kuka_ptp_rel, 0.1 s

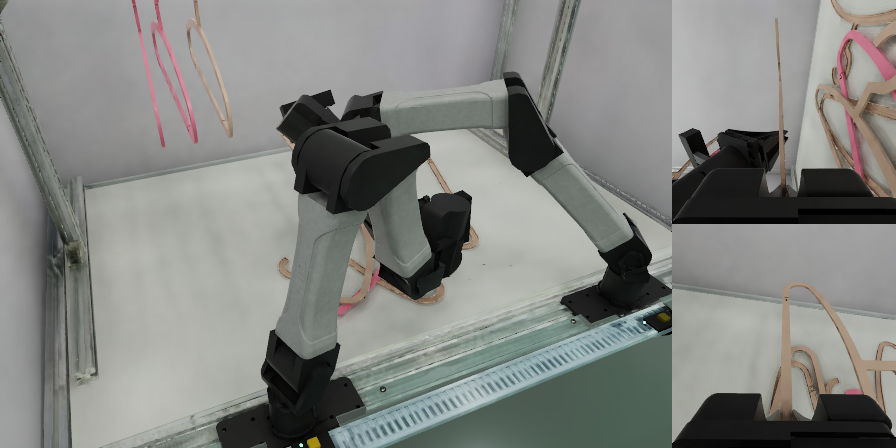R joints 57 137 127 -42 50 34, 402 99 119, 86 -10 -51, -2 -99 16, 12. L joints -72 104 31 65 -73 78, 256 77 124, 100 2 -4, -4 -8 -100, 4. Camera -414 422 629, 75 -33 -58, -41 -91 0

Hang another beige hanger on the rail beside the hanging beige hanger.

R: PTP_REL {A1 -0.07, A2 -0.01, A3 -0.01, A4 0.01, A5 0.00, A6 -0.01}
R: GRIP(0.0)
L: PTP_REL {A1 0.07, A2 0.27, A3 0.02, A4 0.62, A5 0.12, A6 0.22}
L: GRIP(0.0)
